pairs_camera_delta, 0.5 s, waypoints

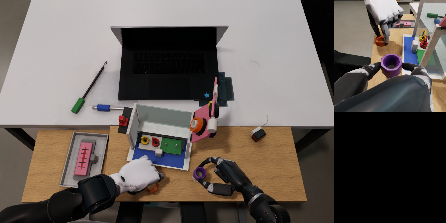R 96 179 794, -90 15 40, 6 -88 46, 33, tips 10 90 163, 11 145 178, -5 101 117, -19 108 113, -38 117 110. L -51 217 826, 10 51 86, 89 -43 15, 40, tips 10 98 159, 11 161 162, 26 112 111, 34 109 111, 57 108 108. Camera 880, 0 -47 -88

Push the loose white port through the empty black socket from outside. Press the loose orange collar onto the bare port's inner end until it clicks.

R: position x=+54 y=-61 z=-61 rotation rx=-0.8 ry=-23.6 rz=+22.4 grip=-33 index index_x=+0 index_y=+0 index_z=+0 ring ring_x=+0 ring_y=+0 ring_z=+0 | L: position x=+71 y=-62 z=-68 rotation rx=-11.9 ry=+27.2 rz=-15.8 grip=-40
